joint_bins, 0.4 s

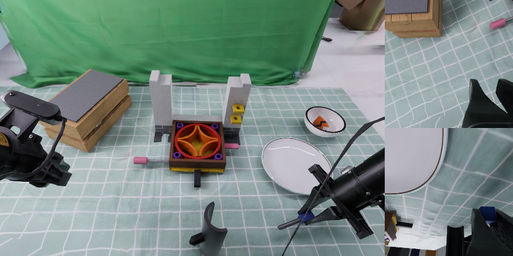R joints -10 93 -40 28 56 43, 207 -223 56, -14 49 -86, -95 -32 -4, 16. L joints -9 58 -43 2 51 15, 239 263 170, 46 -6 -89, -36 -93 -13, 27. Camera 12 29 517, 69 -2 -73, 1 -100 3

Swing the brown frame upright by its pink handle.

165 105 105 70 119 131 1 98 189 105 149 109 178 86
